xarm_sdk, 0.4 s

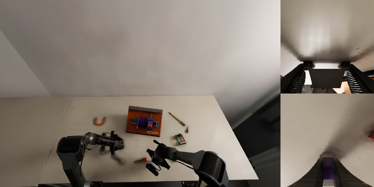R 157 -95 22, 0 0 -100, 64 77 0, 14. L 276 153 17, 12 -70 -71, 99 17 0, 57. Camera -52 34 926, 67 -2 -74, -1 -100 2
right.set_servo_cartesian([156.9, -95.1, 22.1, -179.9, 0.2, 140.3])
right.set_gripper_position(116)
left.set_servo_cartesian([275.7, 153.2, 17.3, -179.8, 45.1, 99.8])
left.set_gripper_position(489)

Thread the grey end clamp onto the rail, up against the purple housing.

right.set_servo_cartesian([170.0, -91.9, 42.8, -180.2, 3.4, 142.6])
right.set_gripper_position(0)
left.set_servo_cartesian([279.7, 153.8, 46.8, -183.4, 46.0, 96.0])
left.set_gripper_position(140)
